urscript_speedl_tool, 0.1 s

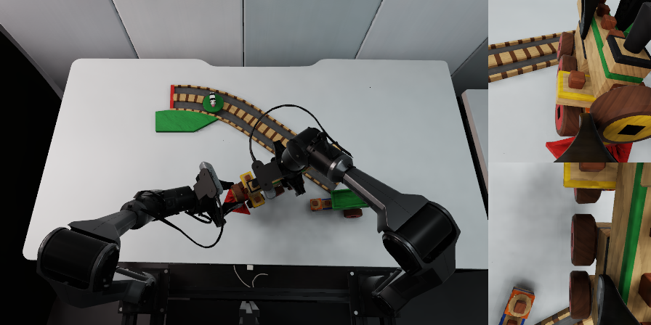R 94 815 285, -14 99 7, -41 -12 90, 31. L -29 810 231, 80 52 29, 42 -14 -90, 51. Camera 954, 0 93 37, 100 0 0

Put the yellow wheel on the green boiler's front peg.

speedl(in_tool([0.000, 0.000, 0.000, 0.00, 0.00, 0.00]), a=5) # right
rq_move(217) # right
speedl(in_tool([0.004, 0.002, 0.010, -0.07, 0.04, 0.04]), a=5) # left
rq_move(164) # left
